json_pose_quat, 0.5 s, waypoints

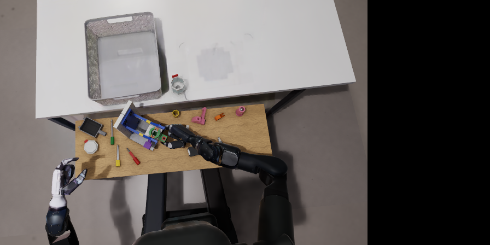R 394 46 9, -13 99 -4, 99 13 3, 17, tips -54 93 159, -59 132 171, -48 91 112, -66 101 104, -85 106 97. L 320 306 183, 40 -91 8, 84 41 35, 37, tips -5 91 163, -6 153 170, 13 109 112, 26 107 111, 47 108 113. Camera 208 -24 1061, 22 -3 -97, -16 -99 -1
{"right": {"position": [0.394, 0.046, 0.009], "rotation": [0.512, -0.466, -0.551, -0.465], "gripper": 0.017, "thumb": [-0.054, 0.093, 0.159], "index": [-0.059, 0.132, 0.171], "middle": [-0.048, 0.091, 0.112], "ring": [-0.066, 0.101, 0.104], "little": [-0.085, 0.106, 0.097]}, "left": {"position": [0.320, 0.306, 0.183], "rotation": [0.678, 0.465, 0.493, -0.285], "gripper": 0.037, "thumb": [-0.005, 0.091, 0.163], "index": [-0.006, 0.153, 0.170], "middle": [0.013, 0.109, 0.112], "ring": [0.026, 0.107, 0.111], "little": [0.047, 0.108, 0.113]}}

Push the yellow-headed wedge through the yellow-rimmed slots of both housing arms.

{"right": {"position": [0.410, 0.069, 0.010], "rotation": [0.513, -0.465, -0.549, -0.467], "gripper": 0.000, "thumb": [-0.054, 0.092, 0.159]}, "left": {"rotation": [0.678, 0.465, 0.493, -0.284], "gripper": 0.043, "index": [-0.006, 0.152, 0.170]}}
